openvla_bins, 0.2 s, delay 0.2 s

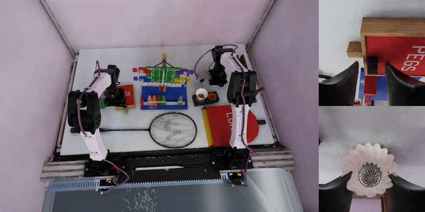R 359 -141 1153, 4 47 88, -15 -87 47, 44. L -196 -16 1062, 1 49 87, -13 -86 49, 40. Camera 978, -2 -47 -88

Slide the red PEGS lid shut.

127 123 111 125 128 129 45 128 119 116 140 129 128 118
